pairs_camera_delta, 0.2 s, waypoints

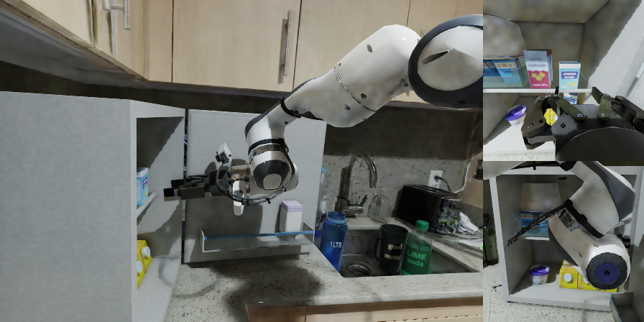R -197 73 711, -100 9 -3, -5 -18 98, 81. Camera 489, 6 -98 -17

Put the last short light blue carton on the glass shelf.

position x=+19 y=+38 z=-1 rotation rx=-1.0 ry=+7.7 rz=+1.3 grip=+1
